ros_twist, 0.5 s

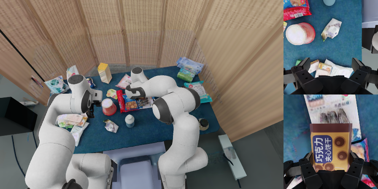R 548 -26 79, -1 0 -100, -99 13 1, 65. L 324 256 298, -2 1 -100, -100 -1 2, 85. Camera -97 -30 1200, 50 -2 -86, -4 -100 0

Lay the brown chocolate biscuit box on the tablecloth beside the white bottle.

right_twist: {linear: {x: -0.239, y: -0.094, z: -0.027}, angular: {x: 0.00, y: 0.00, z: 0.00}}
right_gripper: {position: 0.024}
left_twist: {linear: {x: 0.000, y: 0.000, z: 0.000}, angular: {x: 0.00, y: 0.00, z: 0.00}}
left_gripper: {position: 0.085}
